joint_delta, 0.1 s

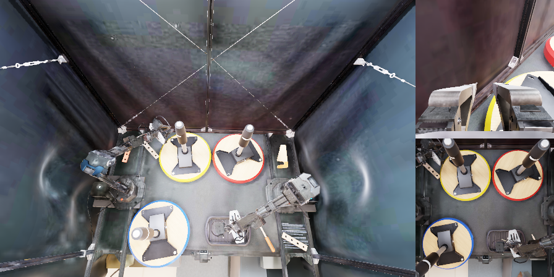R joints 31 8 26 0 53 21, -184 -163 50, -2 3 -100, -99 -16 2, 11. L joints 70 0 48 53 -33 -36, 375 229 137, 61 -68 -41, -75 -66 0, 19. Camera -217 9 1240, 43 -1 -90, 2 -100 2

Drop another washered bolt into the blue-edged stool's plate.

R501517501501489500499 L500500500500500500499
